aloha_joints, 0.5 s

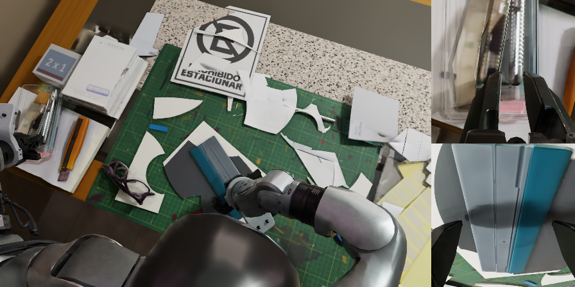R joints -101 -20 101 1 -62 -36 33, 210 47 20, 13 23 -97, -87 49 0, 81. L joints 24 56 54 15 -34 53 -38, 103 482 53, 51 21 -84, 40 -92 1, 19. Camera 98 30 718, 26 14 -96, 47 -88 0
[0.425, 0.985, 0.950, 0.258, -0.588, 0.930, -0.668, 0.23, -1.755, -0.354, 1.764, 0.013, -1.086, -0.636, 0.579, 0.99]

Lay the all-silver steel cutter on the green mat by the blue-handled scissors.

[0.425, 0.985, 0.950, 0.258, -0.588, 0.930, -0.668, 0.23, -1.835, -0.411, 1.719, -0.066, -0.984, -0.681, 0.615, 1.00]
